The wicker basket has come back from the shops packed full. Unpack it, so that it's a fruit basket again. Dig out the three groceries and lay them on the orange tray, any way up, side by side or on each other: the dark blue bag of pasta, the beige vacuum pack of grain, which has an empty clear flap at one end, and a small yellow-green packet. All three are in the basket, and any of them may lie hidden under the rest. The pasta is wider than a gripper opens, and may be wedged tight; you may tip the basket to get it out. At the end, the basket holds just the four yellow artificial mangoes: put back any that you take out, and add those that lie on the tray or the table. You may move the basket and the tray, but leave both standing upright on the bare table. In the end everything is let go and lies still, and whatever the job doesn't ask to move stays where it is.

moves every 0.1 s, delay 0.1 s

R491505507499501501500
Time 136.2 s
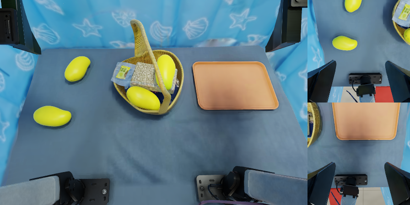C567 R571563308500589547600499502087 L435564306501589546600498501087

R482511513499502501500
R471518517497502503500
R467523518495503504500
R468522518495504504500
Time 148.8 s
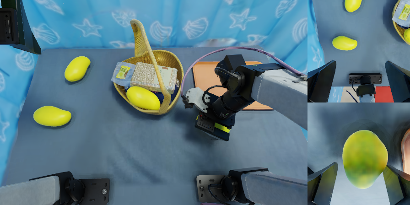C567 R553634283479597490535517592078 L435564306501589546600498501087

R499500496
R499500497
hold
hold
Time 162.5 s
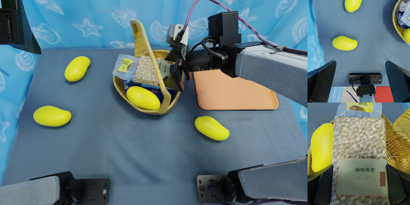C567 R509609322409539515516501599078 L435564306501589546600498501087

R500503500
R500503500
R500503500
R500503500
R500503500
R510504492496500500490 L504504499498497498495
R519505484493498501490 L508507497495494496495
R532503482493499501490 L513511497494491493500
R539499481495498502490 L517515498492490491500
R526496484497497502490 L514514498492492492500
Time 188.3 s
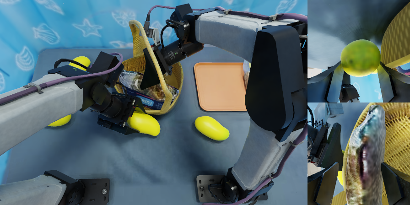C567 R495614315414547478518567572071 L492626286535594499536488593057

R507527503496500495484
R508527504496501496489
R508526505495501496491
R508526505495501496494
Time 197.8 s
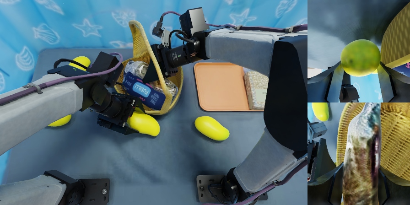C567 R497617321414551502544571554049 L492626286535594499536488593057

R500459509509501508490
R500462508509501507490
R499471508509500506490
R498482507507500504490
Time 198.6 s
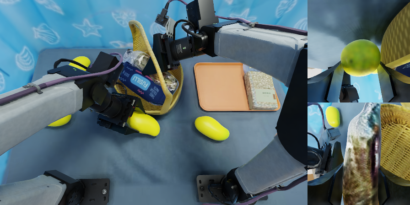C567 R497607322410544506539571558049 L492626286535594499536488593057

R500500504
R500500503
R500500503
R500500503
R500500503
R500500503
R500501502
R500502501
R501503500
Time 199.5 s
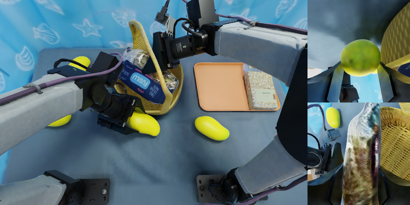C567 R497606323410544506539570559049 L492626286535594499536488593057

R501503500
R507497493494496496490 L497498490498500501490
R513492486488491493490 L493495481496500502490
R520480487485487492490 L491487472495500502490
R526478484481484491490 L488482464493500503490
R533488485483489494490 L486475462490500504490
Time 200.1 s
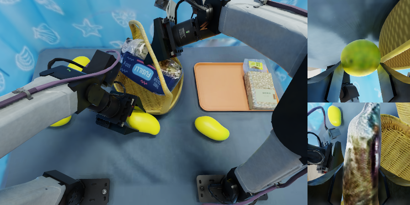C567 R501596329413549501537566566049 L491621285536593504535483592057

R537496485487495497490 L485471464489500505490
R528504479487498499490 L489477472489500505490
R529507482489504502490 L492473483492500504490
R531505486494509504490 L492471490493500505490
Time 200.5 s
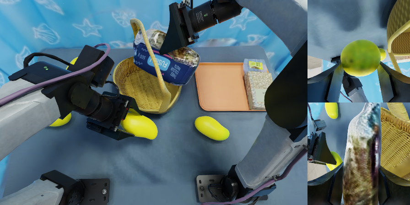C567 R512593331415552500539564566049 L489612281535594501535486593057

R529505486495510505490 L492472492494500505490
R535499486498513506490 L491477501494499506490
R534492488500514507490 L490486507493497507490
R532492486499513508490 L490491512492497508490
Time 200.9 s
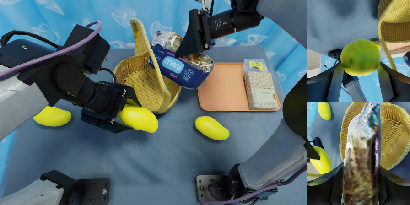C567 R525596330415551514548563561049 L489602285534594504533484593057

R532494486498514509490 L489498519492496510490
R531498487498514509490 L489501525492495511490
R528500485497513509490 L488504526492495511490
R525503488497514508490 L488505528492495511490
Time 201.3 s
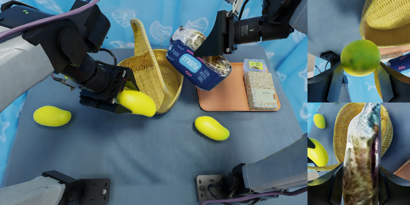C567 R539595330418548531557562555049 L488601297527596505529487595057

R523506491498514507490 L488506528492494511490
R521509493498515507490 L489506529492494511490
R518512496497515506490 L492509530494494509490
R515515498496516505490 L494513529495495506490
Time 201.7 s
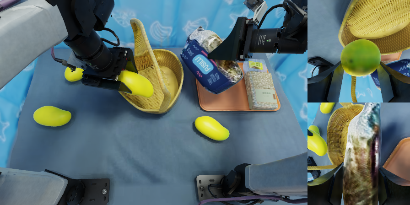C567 R549598330423545546564562545049 L487601312520598507524489596057

R513517500496516505490 L495515529496495505490
R514524500494520504490 L497524528496497502490
R516530501493523503490 L500531528496498500490
R513525501494519503490 L500529519497499499490
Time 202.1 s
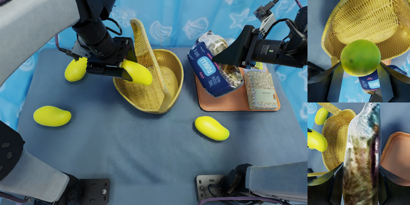C567 R553604329431545557569566531049 L486606321518598506520491598057

R514525502494519502490 L500533516498500500490
R514523503495519502490 L500533513499501501490
R512522501495517502490 L499534508497501502490
R510523499495515502490 L497539503495501503490
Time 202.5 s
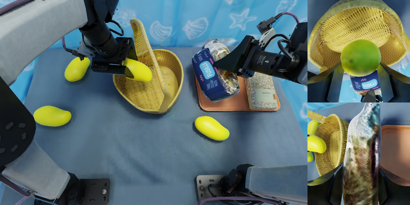C567 R557612330441548565572568515049 L486613328518598508518488598057

R508521500497512501490 L496537500495501504490
R507520500498510501490 L495534499495501505490
R506518499498509501490 L496529498495501504490
R504517499498507501490 L496527496495501504490
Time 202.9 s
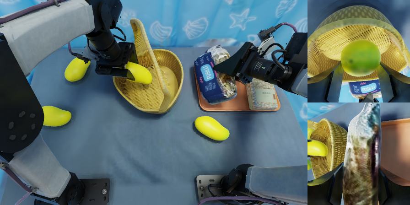C567 R559615330446548569572569508049 L486619329516598507518490598057

R502518498497505501490 L496525494495501504490
R501520497497504501490 L496525493494501503490
R501521496496503501490 L497525493494501503490
R500523495495503501490 L497525491493501503490
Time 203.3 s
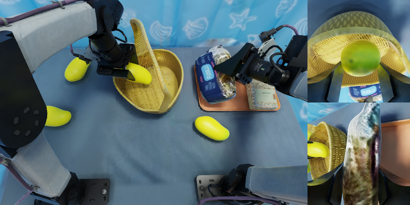C567 R559616330447548571573568508049 L486622330516598508518489598057

R499525494495503502490 L496524490493501503490
R499524493494503502490 L496521488493501503490
R498523491493503503490 L496519486492501503490
R499520493493503502538 L496518487492501503514
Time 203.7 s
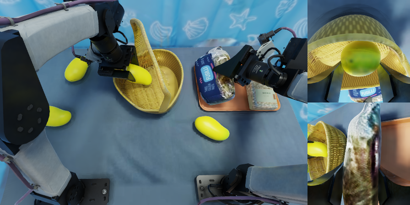C567 R559618330447548570572569507049 L486624331516598508518490598057

R499520493494503502538 L496517487493501503512
R499520493494502502532 L496517487493501503510
R498521491493502502500 L496517487493501503500
R497522491493502502500 L496516488493501503500
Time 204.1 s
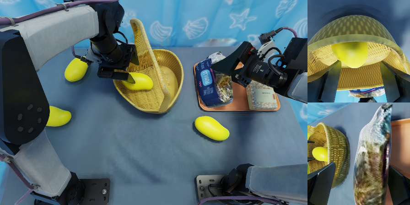C567 R559617331448547571572569507086 L486624331516598507518490598068

R497522491493501502500 L496516488493501503500
R497521491493501502500 L496515489493501503500
R497519491493501501500 L497511490495501502500
R497514491494501501500 L498505492496501502500
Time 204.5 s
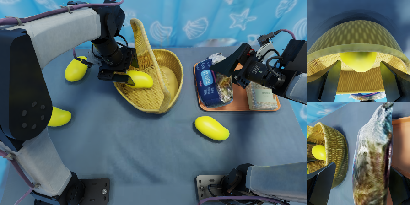C567 R559621330448549570571570504086 L485628329514599503518494598068

R498508494496501501500 L499501494
R499505496 L500499496
R499503497 L500499497
R499502498 L501498498
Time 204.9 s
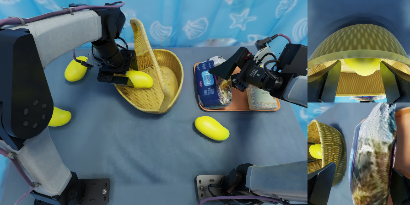C567 R559622329449550570571570503086 L484628328513599501518497598068

R499501498 L501498500
L501498501
L501498502
L501498502
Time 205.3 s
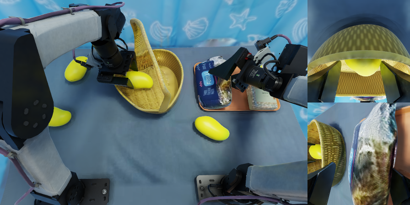C567 R559622329449550570571570503086 L484628327513599500518497598068

L501498502
L500498502
L500498502
L501499502
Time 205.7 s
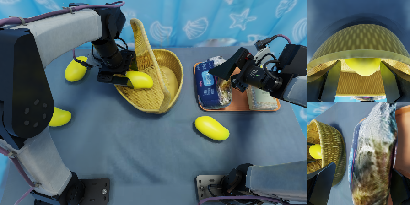C567 R559622329449550570571570502086 L484628327513599500519497598068

hold
hold
hold
hold
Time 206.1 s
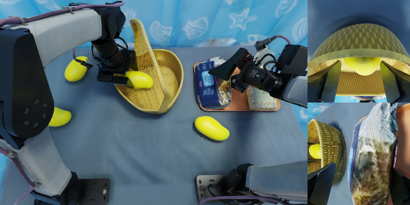C567 R559623328449550569571570501086 L484628328513599501519497598068

R503501499499499500500 L500492494499500498500
R506503497498498500500 L500484487496500497500
R513506496 L500475484496500497500
R519505499500498498500 L501466482497500497500
R525502502502498495500 L499457483499500498500
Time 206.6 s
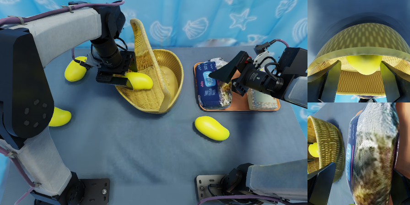C567 R561626325447553566569572497086 L484626325511599496519502598068

R528498504503497493500 L498450483502500499500
R526488501504496492500 L492452483503500502518
R524483495503496492500 L486459481503500505518
R516476486503493491500 L478469480503499508511
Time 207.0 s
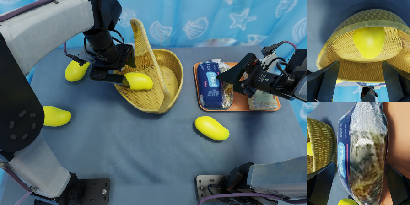C567 R568625323448556565571570496086 L482614321509600498519500598086

R511468480503490490500 L473476480503499511500
R504462477506484486500 L468483482505499513500
R500462475507480483500 L462490484506499514500
R495468472507477482500 L456497481505498516500
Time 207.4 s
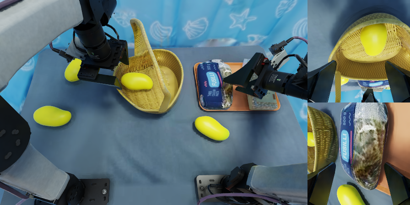C567 R569618318447559561577564506086 L476610318500600502519498598086

R492472469506476482500 L451501482505497517500
R492476469506476481500 L450502482505497518500
R492478469507475480500 L450503483506498518500
R493482470507475479500 L450502485507498519500
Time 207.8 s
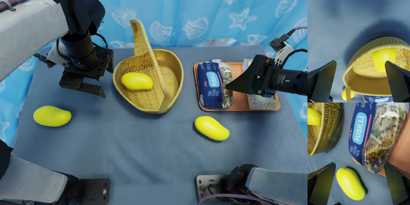C567 R566611309442563552581553525086 L462612311483599501517502599086

R493486471507474479500 L450502487508499519500
R493489471506474478500 L451502490508499518500
R494490471506474478500 L451502490508498518500
R495493471507474477500 L451502490508498518500
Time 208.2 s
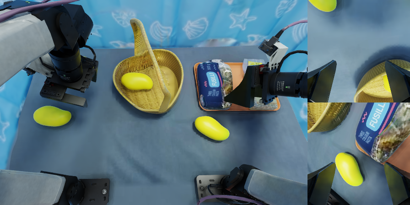C567 R562609301441570541579539547086 L448614305467594502515503599086

R496496472507475477500 L452502490509499519500
R497504474508475477500 L452502489509499519500
R497512474507477479500 L453502490508499518500
R500512479504483484500 L464500495508499514500
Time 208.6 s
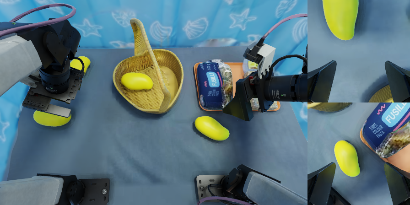C567 R559609294445576534571521568086 L435616298453588503513504599086

R500514480503484484500 L469499497507499513500
R500513482504483484500 L473499498507500512500
R499514482504484484500 L475499497506499510500
R502511486505486485500 L478498497506499509500
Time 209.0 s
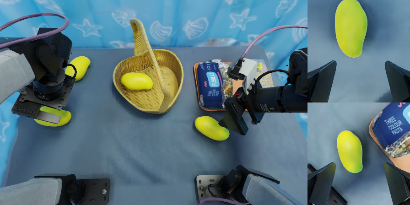C567 R555614287448582526560513579086 L428618296444583504513504599086

R504509489504489487500 L481497499507499508500
R505507492504490488500 L483498499506499508500
R505506494504491489500 L485498499506499507500
R506504496505492490500 L486497500506499506500
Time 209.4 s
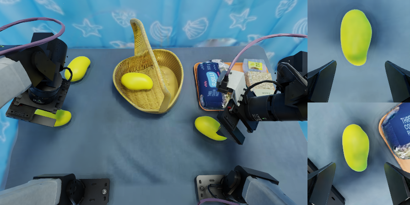C567 R554616283451584522554509584086 L425618295441581504513504599086

R505503497504493491500 L487498498505499505500
R505503497504494492500 L487498497505499505500
R503503496504494493500 L488499495504499505500
R505502498504495493500 L490499497504499505500
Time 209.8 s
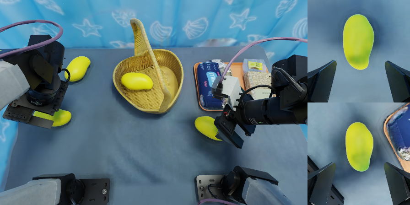C567 R553618282452585521551508585086 L423619293440580504512505599086

R506500501504496494500 L491498499505499504500
R507500502504496494500 L492497501505499504500
R507500502504497494500 L493497501505499504500
R507500502503497494500 L493497501505499504500
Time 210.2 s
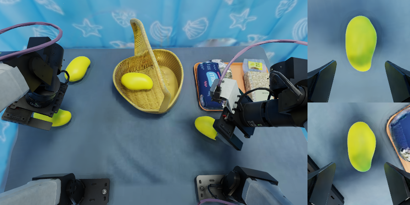C567 R553618281452585521550507586086 L422619293439580503513505599086

R507500502503497494500 L493497501505499504500
R506499503503497495500 L494497501505499503500
R504499503503498496500 L496498502503499502500
R502499502502499498500 L498499502
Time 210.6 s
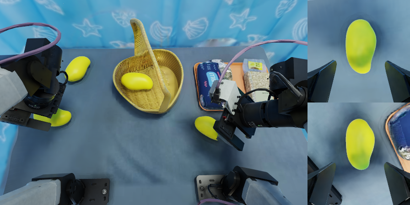C567 R554618281455587521548504587086 L421618293437578506512502599086

R501499502
hold
hold
hold
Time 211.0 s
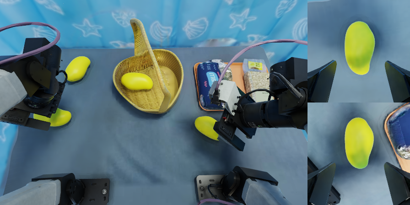C567 R555618281456587522548502588086 L420618293437577507511501599086

R498509507502501500500 L497510505502500499500
R497518513505501499500 L493519511505500499500
R494527511503501499500 L491527508503501499500
R493527508 L492528507
R493523507501503501500 L494526507
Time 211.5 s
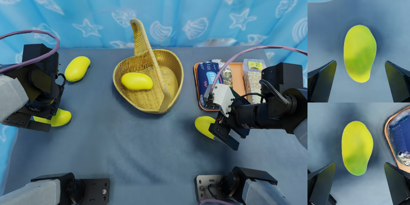C567 R553624283457587523546499589086 L417624293436577507510500599086

R496517506500503501500 L497519507
R496515505500503501500 L498516507501502499500
R496513504499503501500 L499514506
R496514502498503501500 L499514504
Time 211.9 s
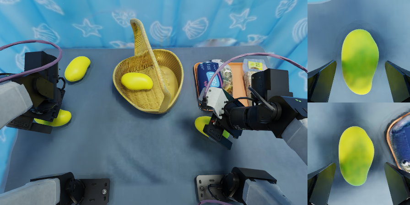C567 R551629284457587524546498589086 L416629294435576508511499599086

R497513501498503501500 L499513502
R498510501498502501500 L501510502
R498509500 L501510502499501498500
R497508499 L501511501498501498500
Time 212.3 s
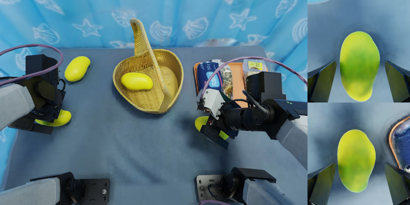C567 R551631284457587524547499588086 L415631294435576509511498599086

R497508495497502501500 L502510498497501497500
R497507493495502501500 L503509495496501497500
R499505494496502501500 L503507496497501497500
R499504495496502501500 L504507497497501497500
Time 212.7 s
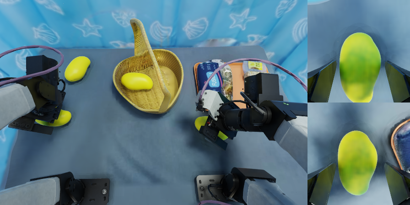C567 R550633284456587524546499589086 L414632294435576507511499599086

R499504496496502501460 L504507497497501497460
R499504496496502501460 L504507497497501497460
R499504496496502501460 L504507497497501497460
R499503496497502501460 L504506497498501497460
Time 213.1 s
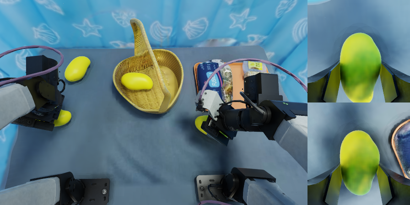C567 R550633284456587523547500588057 L414632293435576507511500599063

R499503496497502501460 L504506498498501497460
R499503496497501501460 L504506497498501497460
R499503496 L504506498498501498490
R499503496 L504506498498500498490
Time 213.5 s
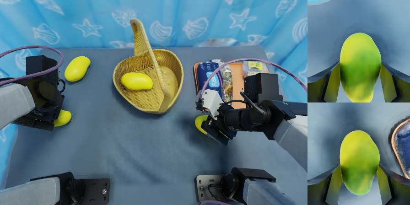C567 R550633284456587523548500588057 L414632293435576507511500599063

R499502496 L504506498498500498490
R499502496 L504506498498500498490
R499502496 L504505498
R499502496 L504505498
R499502496 L504505498
R499502497 L504505498
R499503497 L504505498
R499502497 L504505498
R499502497 L504505498
R499502497 L504505498
R499502496 L504505498
R498494496498501500490 L506500496497502497490
R497486496 L508495493495504496490
R493477507503503501490 L509490496496507496490
R491467519509503501490 L511486498496510495490
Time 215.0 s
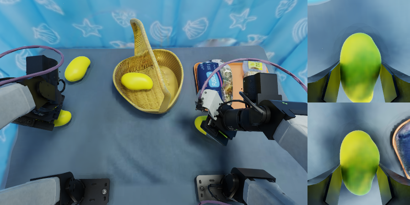C567 R549632283456587521549503587057 L414632293435576507513501599063

R490459533516504502490 L512482501498512495490
R493465528514504501490 L510483503499510496490
R490465529515504502490 L508480509502511498490
R487462533518504503490 L508478513504513499490
